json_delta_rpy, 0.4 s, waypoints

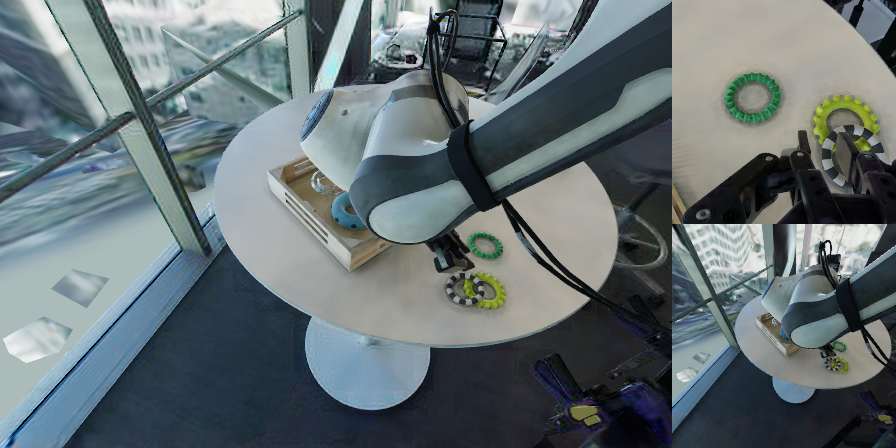R 475 175 51, -35 -61 -71, -86 51 -1, 28. Camera 290 524 479, 60 -34 -73, -48 -88 1

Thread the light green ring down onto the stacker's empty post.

{"arm": {"position": {"x": -5.8, "y": 9.2, "z": -8.5}, "rotation": {"roll": -0.4, "pitch": 0.5, "yaw": -1.5}}}
